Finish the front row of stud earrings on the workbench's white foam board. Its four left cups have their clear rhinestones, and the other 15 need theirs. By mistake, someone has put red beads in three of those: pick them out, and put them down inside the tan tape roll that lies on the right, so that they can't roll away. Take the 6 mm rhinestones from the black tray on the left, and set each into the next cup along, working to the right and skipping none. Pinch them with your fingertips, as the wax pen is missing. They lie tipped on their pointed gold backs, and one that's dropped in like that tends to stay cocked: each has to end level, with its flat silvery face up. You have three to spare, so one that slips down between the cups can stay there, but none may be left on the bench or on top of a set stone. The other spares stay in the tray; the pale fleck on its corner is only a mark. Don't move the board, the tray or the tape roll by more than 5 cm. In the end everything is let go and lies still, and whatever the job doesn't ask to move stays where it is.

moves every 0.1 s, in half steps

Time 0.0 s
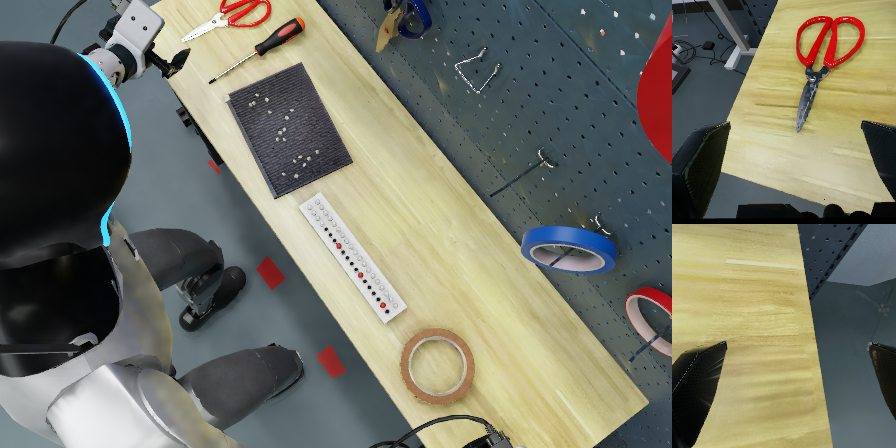C574 R561702227578559523546473415082e490649225 L432701386536551578577531444082e401658310

R483498520494494506495
R466496540490486513495
R443490578485474521494
R435484601483468524494
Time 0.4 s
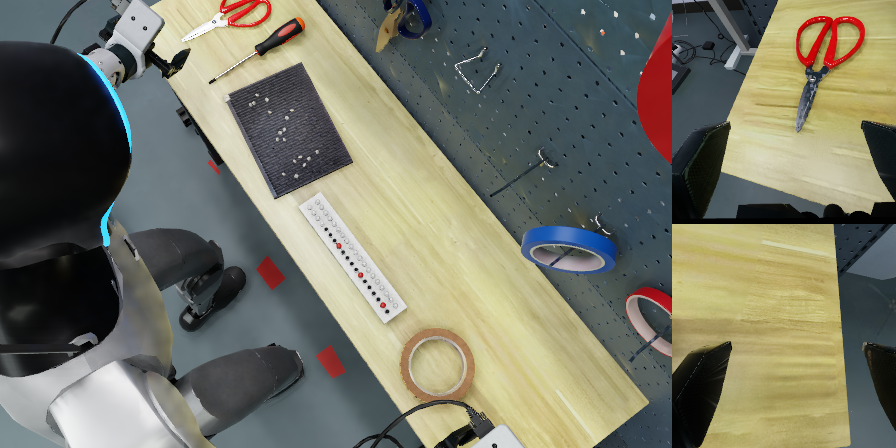C574 R554702233569568525557471423075e483651220 L432701386536551578577531444082e401658310

R418492609481464531494
R416494606481462531494
R412496601480458532494
R413496595480458532494
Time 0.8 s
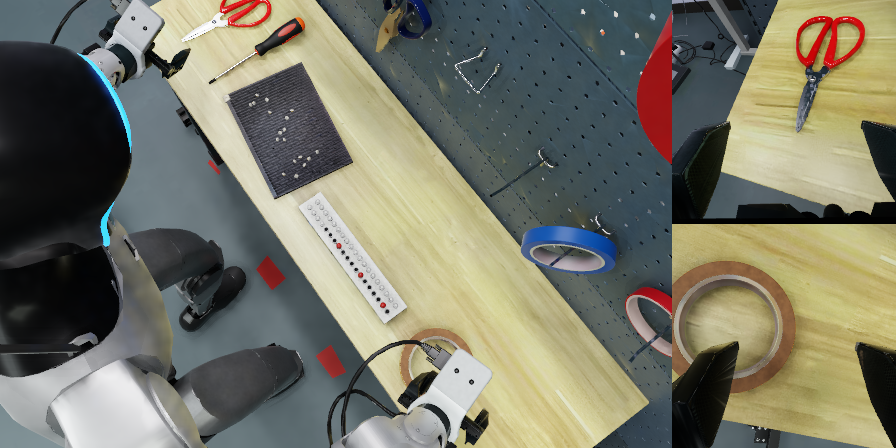C574 R539701253547582532578477442067e482651219 L432701386536551578577531444082e401658310

R412496596483456532494
R411498595485456533494
R410500593486456531494
R408504592487456532494
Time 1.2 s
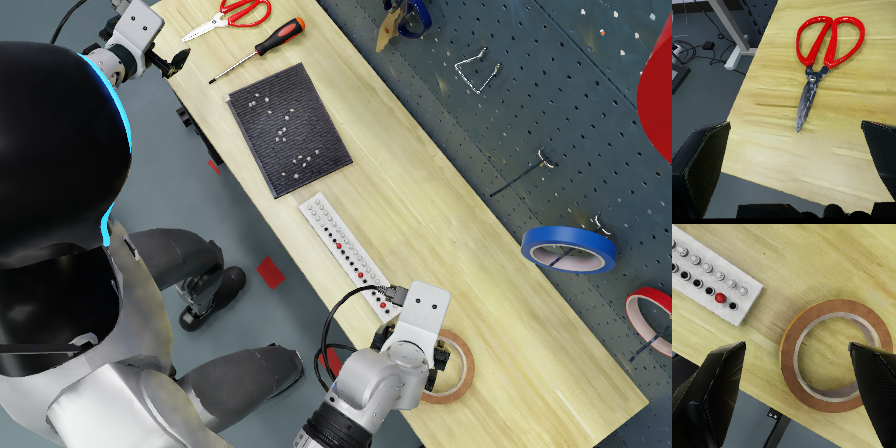C574 R526700269525590535593488465060e488650224 L432701386536551578577531444082e401658310

R422520574491462525494
R432538561494470522494
R461532532497484512494
R488512516500494504494
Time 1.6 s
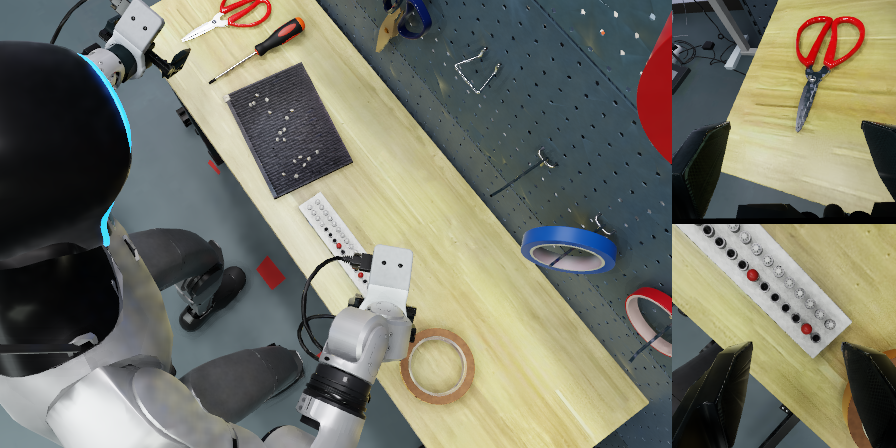C574 R514705280505594533599500484050e491651232 L432701386536551578577531444082e401658310

R501500506501498498494
R504496505501500498494
R506496506501500498494
R506496506501500498494
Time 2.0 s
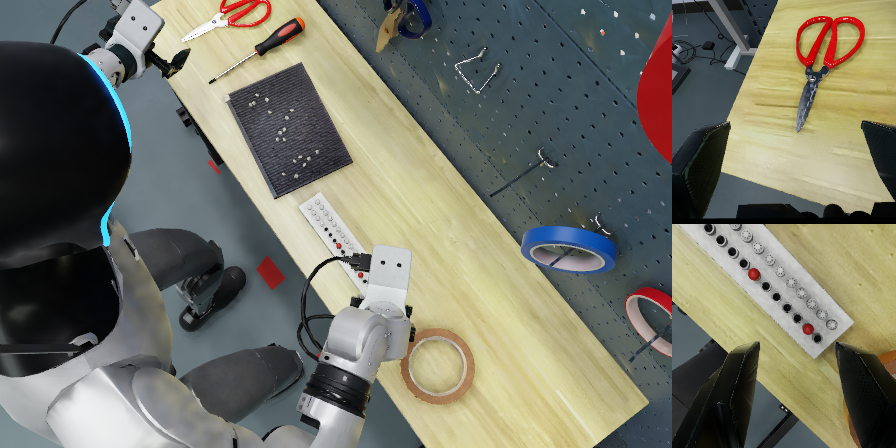C574 R514705280505594533599500485042e491651232 L432701386536551578577531444082e401658310

R504496505501500498494
R502498504501500498494
R502498504503500499494
R501498503503500499494
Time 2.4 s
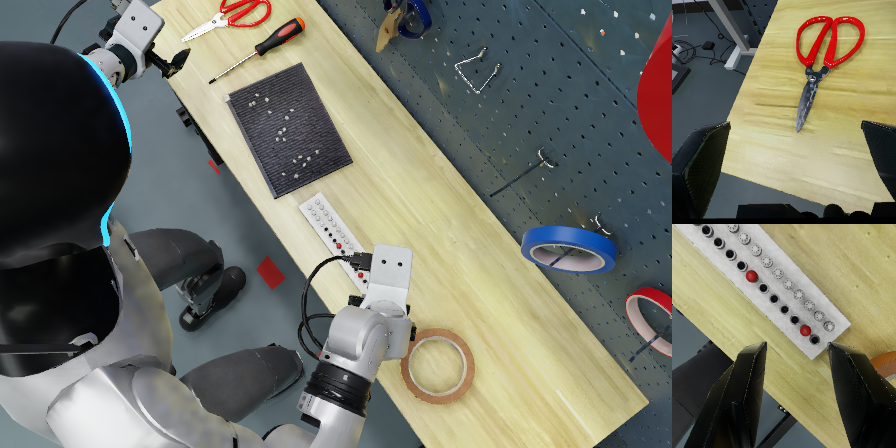C574 R514705280506594533599500485034e491651232 L432701386536551578577531444082e401658310

R501498503502500501494
R500500500500500500494
R498500499500500500494
R498500499500500500494
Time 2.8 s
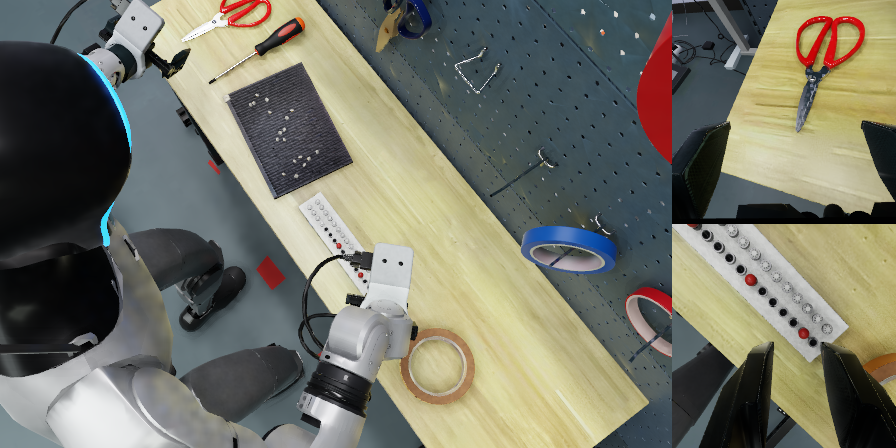C574 R514705281506594534599499485026e491651232 L432701386536551578577531444082e401658310

R498500499500500500494
R499502497499502502494
R499502497499502502494
R500500500500500500494
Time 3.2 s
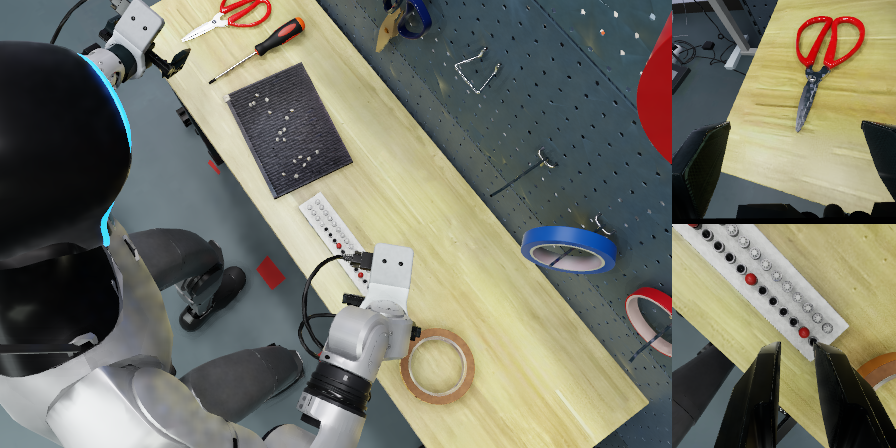C574 R514705280506594534599500485017e491651232 L432701386536551578577531444082e401658310

hold
hold
hold
hold
R503512499
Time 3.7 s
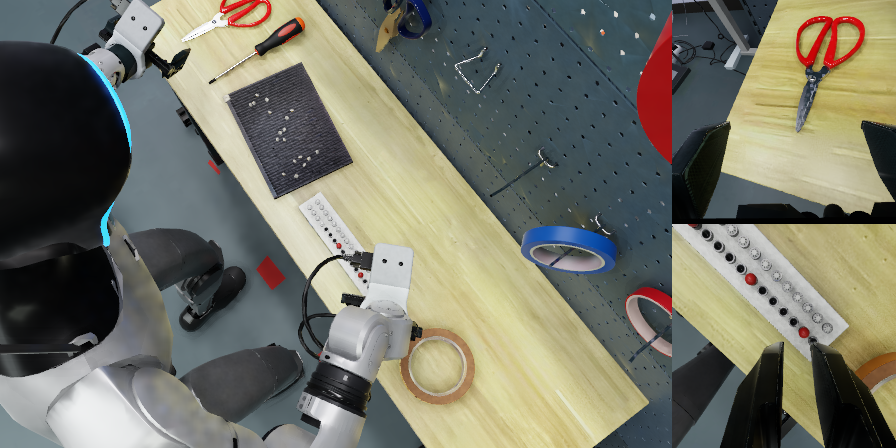C574 R515705280506594534599500485015e491651232 L432701386536551578577531444082e401658310

R506524501
R509532501499500497500
R512534500
R512520500499498494500
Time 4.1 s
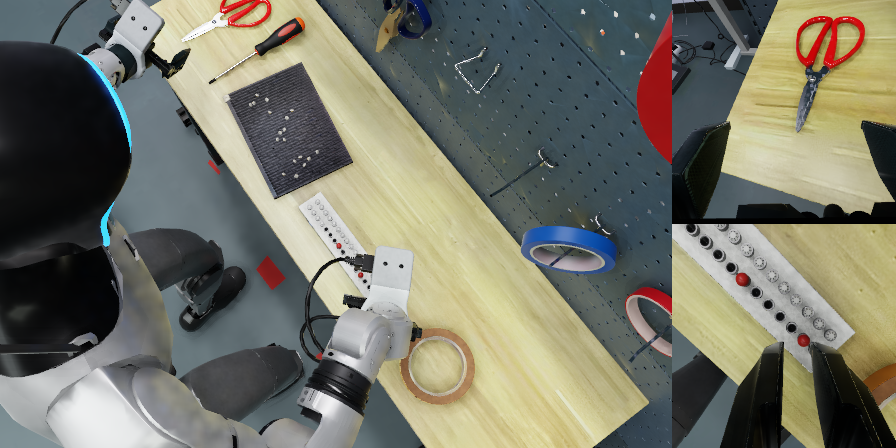C574 R515710281506594534599500484015e490652234 L432701386536551578577531444082e401658310

R507510500
R506502501
R504500500
R503498502
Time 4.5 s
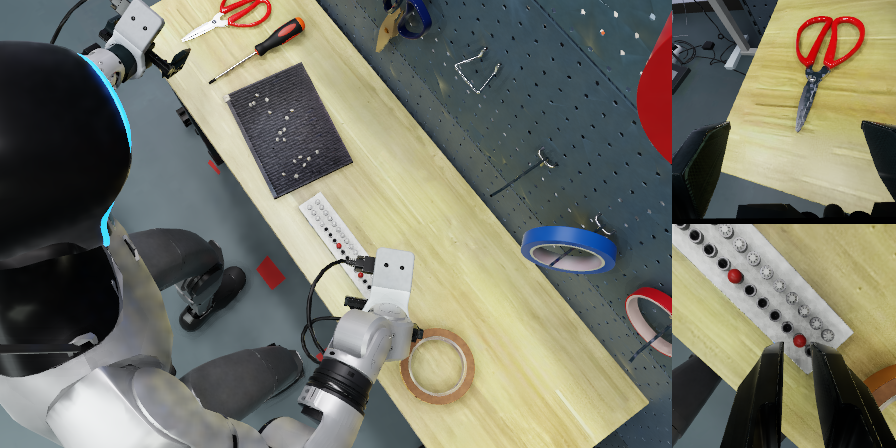C574 R516711280506594534599499485015e490652234 L432701386536551578577531444082e401658310

hold
hold
hold
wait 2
R503506499
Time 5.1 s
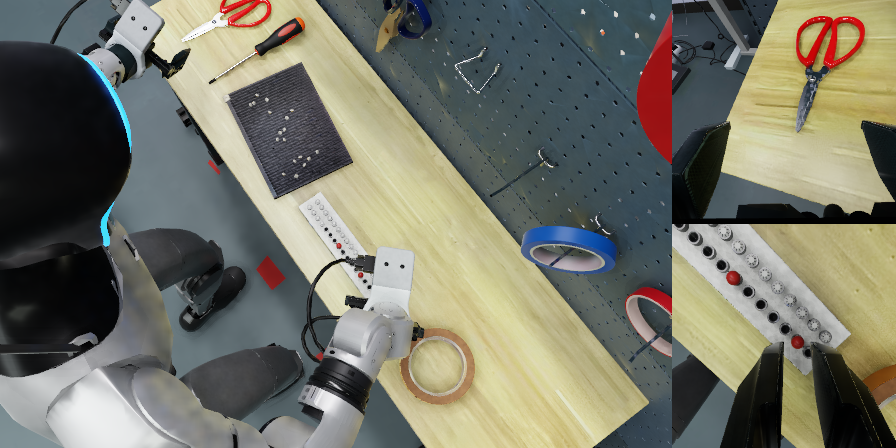C574 R516711281507594534599498485015e490652234 L432701386536551578577531444082e401658310

R503512499
R504518498
R502514497
R501508498
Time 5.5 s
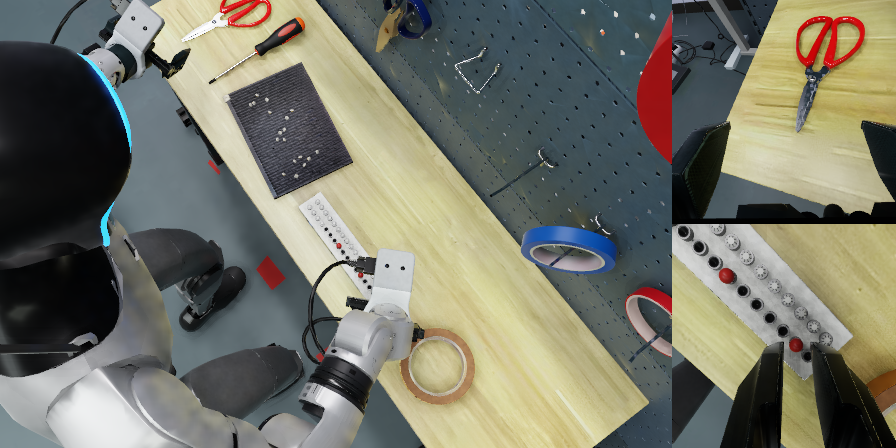C574 R516713281507594534599498485015e490652235 L432701386536551578577531444082e401658310

hold
hold
hold
hold
R501500498500500500495
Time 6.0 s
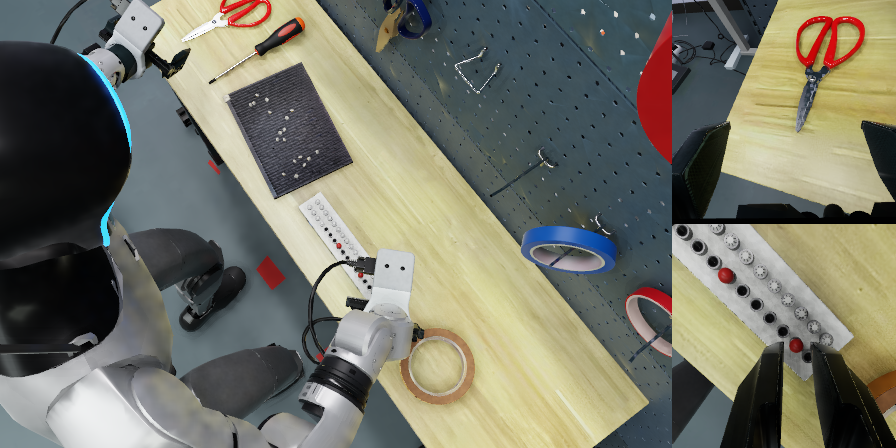C574 R516713281507594534599498485014e490652235 L432701386536551578577531444082e401658310

R500500500500500500495
R500500500500500500495
R500500500500500500495
R501500498500500500495
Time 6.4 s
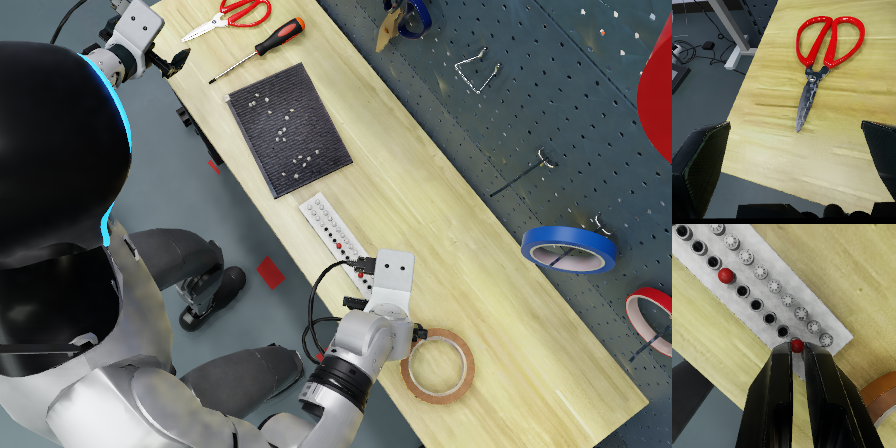C574 R516713281507594534599498485007e490652235 L432701386536551578577531444082e401658310

R500500500500500500495
R498500499500500500495
R499500497500500500495
R501490498500500500507
R501480498
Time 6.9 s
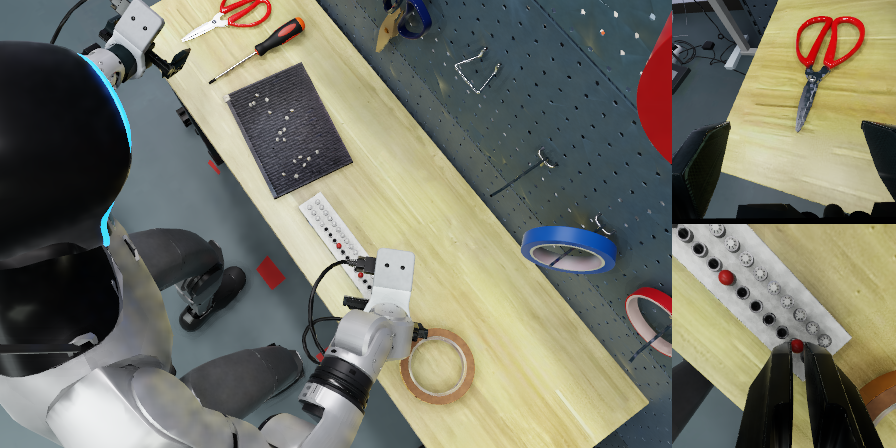C574 R517712281507594534599497486007e490652235 L432701386536551578577531444082e401658310

R498484499
R497490501
hold
hold
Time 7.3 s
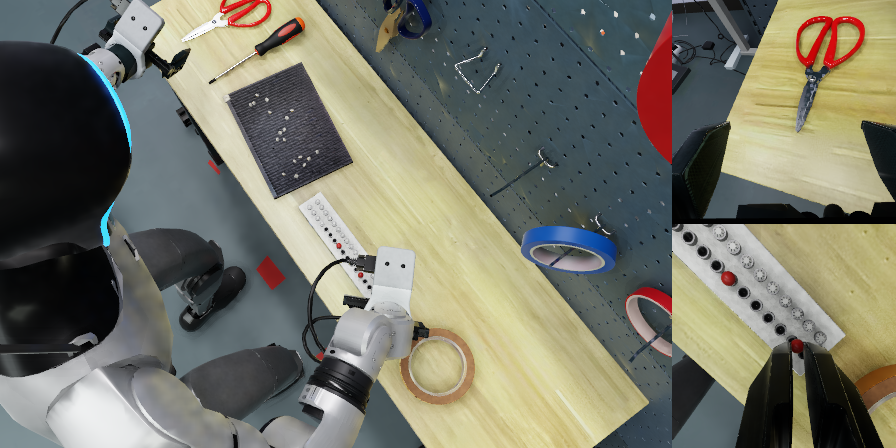C574 R517711281508594534599497486007e491652234 L432701386536551578577531444082e401658310

hold
hold
hold
hold
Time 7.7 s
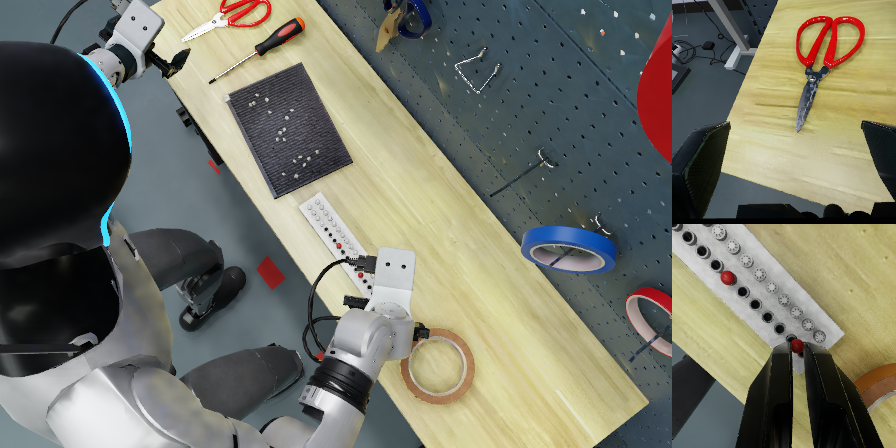C574 R517710281508594534599497486007e491652234 L432701386536551578577531444082e401658310

hold
R513486482496506495500
R524472465490512489500
R542476444485520482500
R554488428481526477500
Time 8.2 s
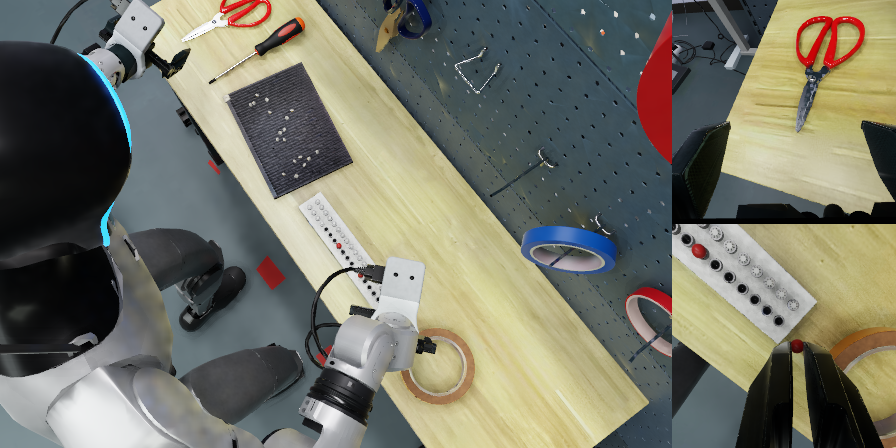C574 R521708274515595527597491478007e491651231 L432701386536551578577531444082e401658310

R563496417479528473500
R570496414478528467500
R558506428482524472500
R552516438484520476500
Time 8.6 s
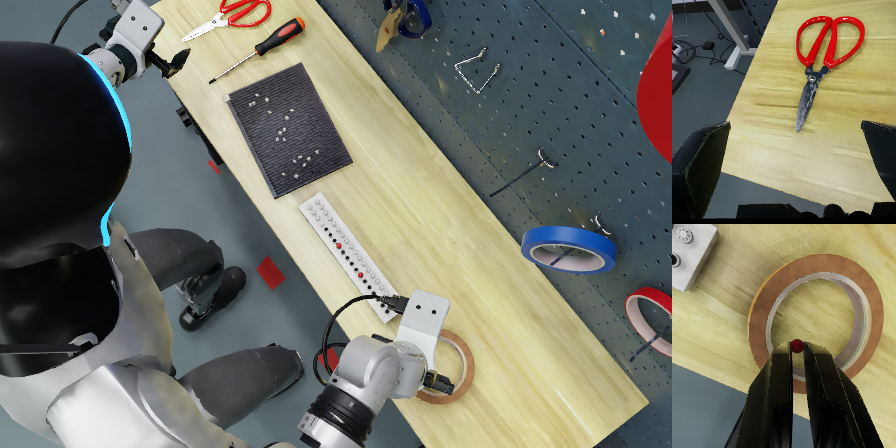C574 R530708260533594513590473466007e489651228 L432701386536551578577531444082e401658310

R533520462491512485500
R516518482495506492500
R506512494
R504506498
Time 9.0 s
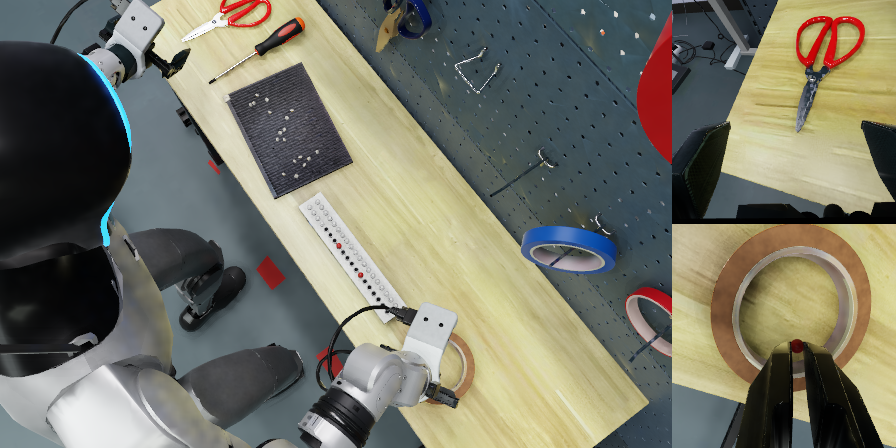C574 R533711257537593509587469462007e488652228 L432701386536551578577531444082e401658310

R504502498
R506500499
R504500500
R504500498
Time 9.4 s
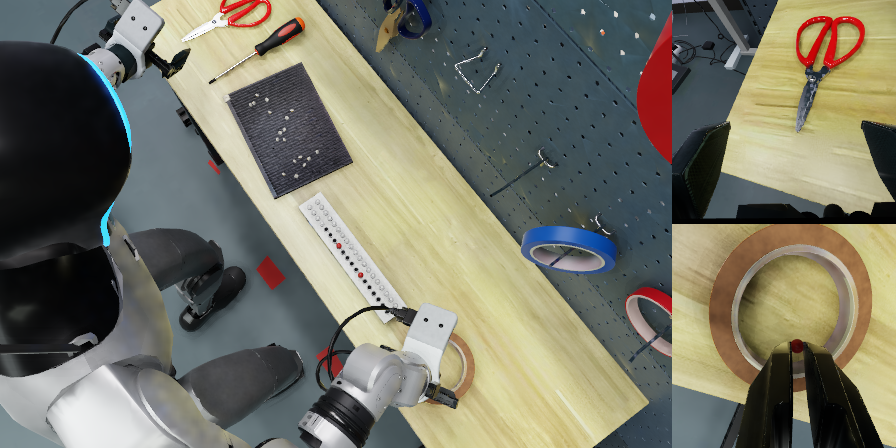C574 R533711257537593508587469462007e488652228 L432701386536551578577531444082e401658310

R504498500
hold
hold
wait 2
R500516500
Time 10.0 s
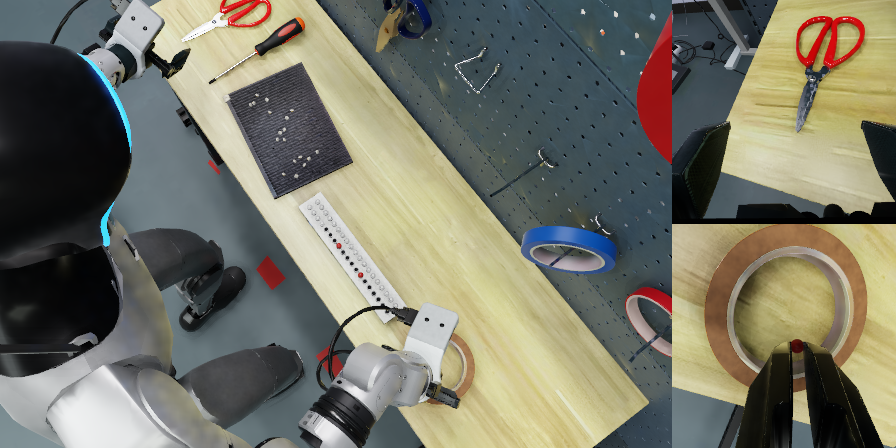C574 R533711257538592508587468463007e488652228 L432701386536551578577531444082e401658310

R500532500
R500528500500498500514
R498514499500498500510
R498502499498498499505
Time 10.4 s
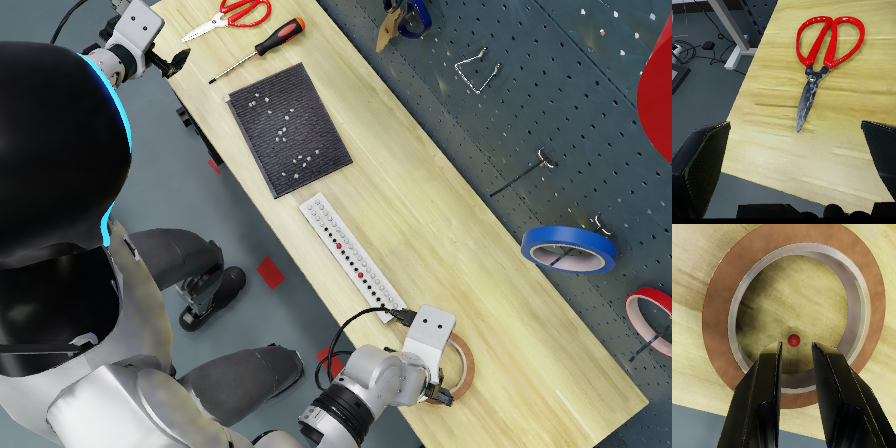C574 R533715257538592508587468463017e488653230 L432701386536551578577531444082e401658310

hold
hold
hold
R497476501
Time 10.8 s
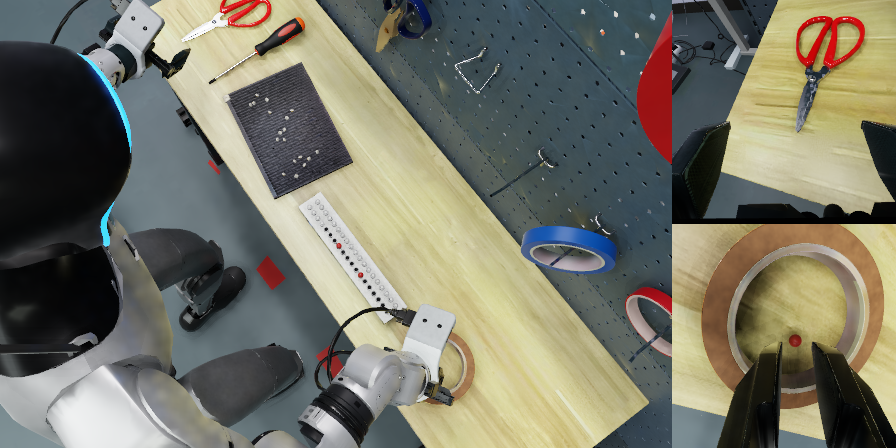C574 R534714257538592508587467463017e488652230 L432701386536551578577531444082e401658310

R498450499
R485448517504496505500
R470462538508494510500
R447484566511488516500
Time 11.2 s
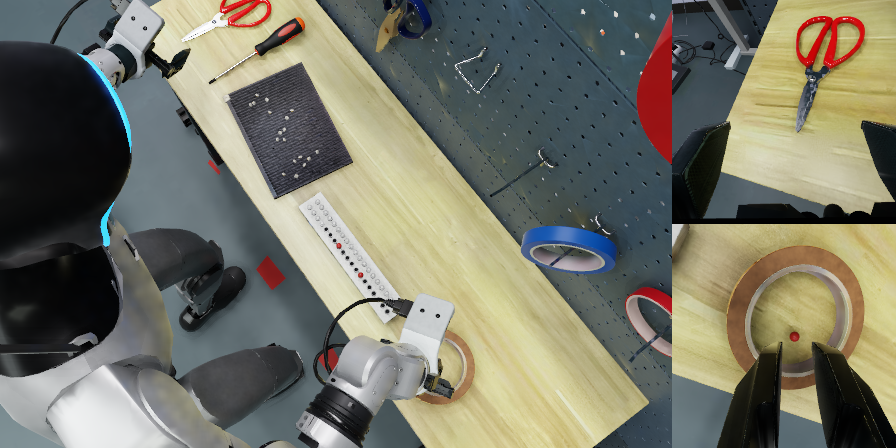C574 R531707261536593511589470465017e489651229 L432701386536551578577531444082e401658310

R437494583512482522500
R426500598516478524500
R425500595516478524500
R423500594516478524500
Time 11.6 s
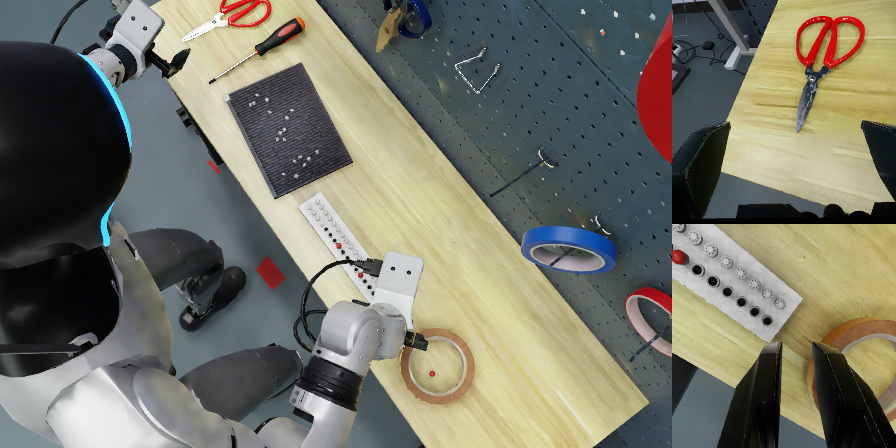C574 R521706275524595522595482473017e489653234 L432701386536551578577531444082e401658310

R422500595516478524500
R435510579513480520500
R445518562510484518500
R469524535505492510500
